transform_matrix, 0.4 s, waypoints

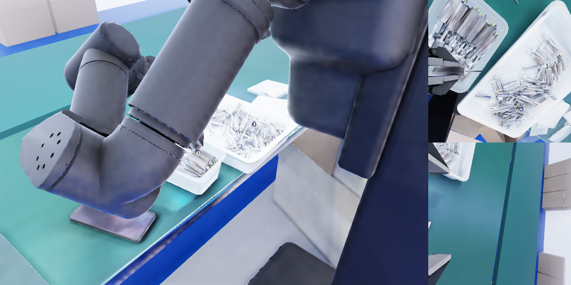R 360 -321 219, 79 23 -57, 28 -96 -1, 107. L 212 132 115, -5 -48 -88, -70 -61 37, 14. Camera -250 588 571, 54 -61 -58, -75 -66 0
right matrix: 0.551 0.277 0.787 0.360 0.150 -0.961 0.233 -0.321 0.821 -0.010 -0.571 0.219; gripper: 0.107
left matrix: 0.713 -0.700 -0.048 0.212 -0.632 -0.610 -0.478 0.132 0.305 0.371 -0.877 0.115; gripper: 0.014

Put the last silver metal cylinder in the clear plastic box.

left matrix: 0.893 -0.449 0.038 0.204 -0.388 -0.809 -0.441 0.142 0.229 0.379 -0.897 0.112; gripper: 0.000
